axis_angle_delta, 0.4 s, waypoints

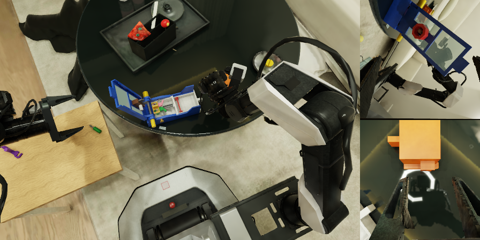R 405 -320 69, 48 -43 -76, -68 -74 -1, 45. L 485 150 157, 10 -92 -38, 55 -27 79, 100. Camera 157 -33 742, 31 -13 -94, -39 -92 0

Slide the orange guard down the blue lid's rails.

right position: 4.9 -0.3 2.0; rotation: 0.63 -0.06 -0.77 29.4; gripper: 7.8
left position: 0.0 0.0 0.0; rotation: -0.36 -0.92 0.16 0.1; gripper: 10.1
